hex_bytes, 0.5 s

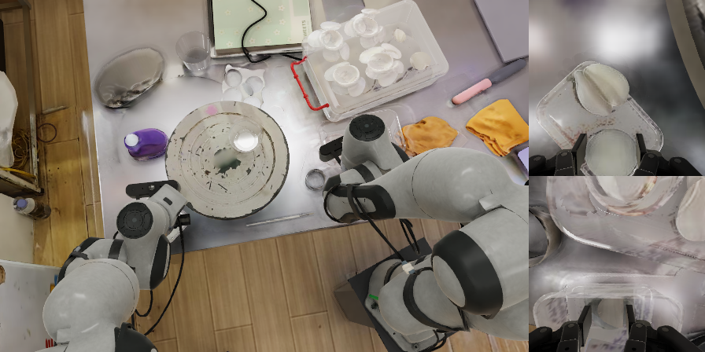R 232 1272 248, 9 98 -19, 90 0 44, 40. L -249 1290 179, -1 99 13, 99 0 11, 56. Camera 1302, 0 97 23, 100 0 0

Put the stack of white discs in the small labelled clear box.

8008008008008008008C783280272B800800800639
